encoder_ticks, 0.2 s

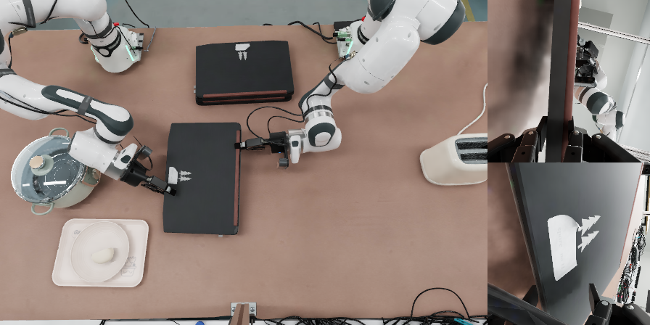R joints -47 76 55 -123 -33 187 -152, 605 -245 49, 34 77 -54, 17 52 84, 63. L joints -15 48 -19 -115 -115 115 66, 446 -5 92, 6 -100 -5, 23 -4 97, 28. Camera 854 30 1052, -34 -1 -94, 1 100 -2
1509,2911,2678,651,1675,4172,319,63,1881,2594,1827,741,742,3353,2796,28

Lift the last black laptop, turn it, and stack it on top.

1548,2937,2674,693,1683,4176,321,64,1881,2594,1827,741,742,3353,2796,0
